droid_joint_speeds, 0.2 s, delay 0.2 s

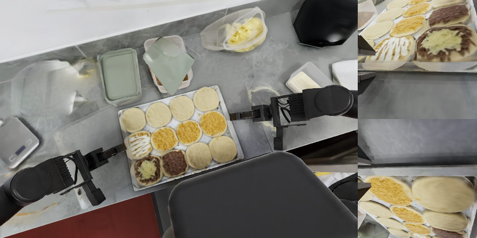R joints 66 -97 -25 -122 54 -18 -1, 297 -210 39, 27 69 -68, 0 70 71, 25. L joints 45 104 -1 -120 -53 -14 10, 299 238 38, 27 -68 -68, 1 71 -70, 24. Camera 163 53 754, 25 -7 -97, -27 -96 0

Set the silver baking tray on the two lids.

[0.09, -0.11, -0.01, -0.03, -0.04, 0.15, 0.01, 0.78, 0.22, 0.08, 0.15, -0.01, 0.04, 0.12, -0.01, 0.78]
